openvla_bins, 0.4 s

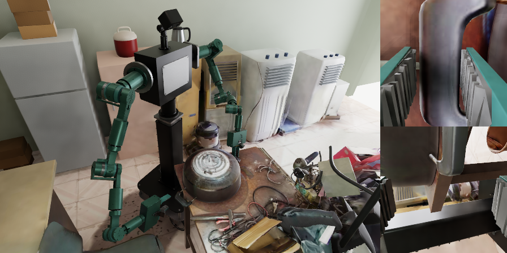R -121 390 1177, 59 -19 78, -18 92 36, 63. L 288 186 1461, -5 98 22, -70 12 -70, 28. Base. Camera 1015, 0 -83 -56

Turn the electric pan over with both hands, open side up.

131 126 132 127 128 127 200 115 120 141 128 122 124 0 128 128 128
